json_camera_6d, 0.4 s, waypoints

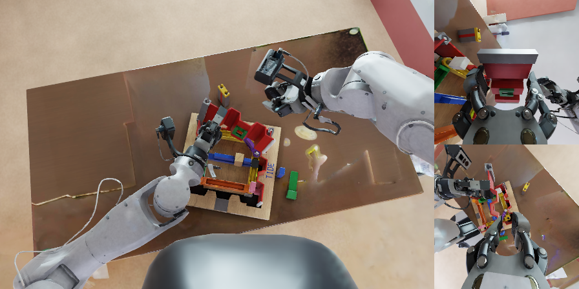R 122 -104 756, -60 1 80, 47 -81 36, 19. L 4 -67 835, 44 -77 46, 22 -41 -89, 86. Camera 1005, 0 -28 -96
{"right": {"position": [0.122, -0.104, 0.756], "rotation": [-0.652, -0.589, -0.478, 0.469, -0.808, 0.356], "gripper": 0.019}, "left": {"position": [0.004, -0.067, 0.835], "rotation": [-0.872, -0.490, 0.009, 0.219, -0.406, -0.887], "gripper": 0.086}}

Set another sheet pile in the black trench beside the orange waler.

{"right": {"position": [0.121, -0.104, 0.756], "rotation": [-0.652, -0.589, -0.478, 0.469, -0.808, 0.356], "gripper": 0.020}, "left": {"position": [0.038, -0.080, 0.828], "rotation": [-0.865, -0.501, -0.002, 0.200, -0.342, -0.918], "gripper": 0.045}}
